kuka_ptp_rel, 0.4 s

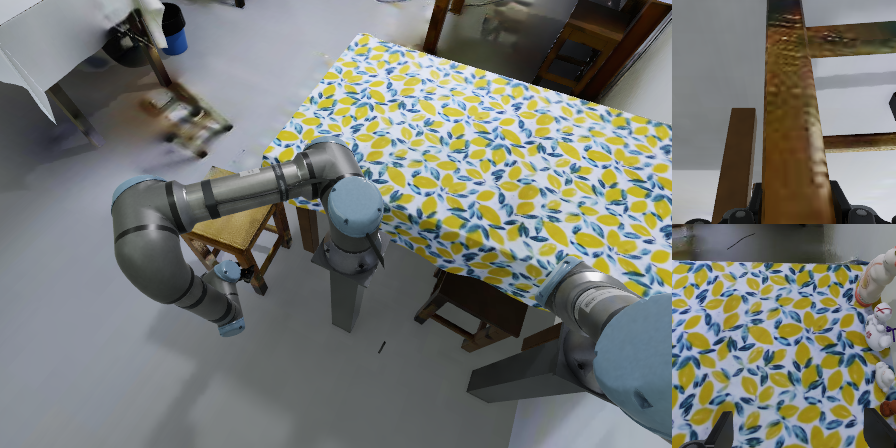R joints 77 -126 111 -103 -84 -14, 370 -226 1163, 50 -1 -87, 2 -100 3, 87. L joints 48 -175 -102 -29 60 -35, -56 717 297, 71 2 -70, -3 100 0, 46. Camera -374 164 1557, 44 22 -87, 45 -89 0

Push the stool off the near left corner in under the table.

L: PTP_REL {A1 -1.10, A2 0.44, A3 4.28, A4 -6.69, A5 2.18, A6 3.39}
L: GRIP(4.8)
